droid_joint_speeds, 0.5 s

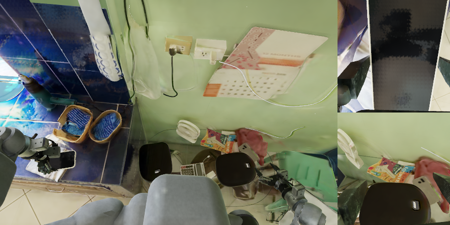R joints -109 65 87 114 22 -24 -58, 302 -468 388, 77 27 -57, 35 -94 2, 88. L joints 29 37 20 -106 -34 -5 71, 216 553 505, 3 -10 -99, -97 -24 0, 83. Camera 33 41 1440, 46 1 -89, 8 -100 2

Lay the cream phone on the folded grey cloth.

[0.00, 0.00, 0.00, 0.00, 0.00, 0.00, 0.00, 0.00, 0.23, -0.20, 0.11, 0.39, 0.09, -0.29, -0.17, 0.18]
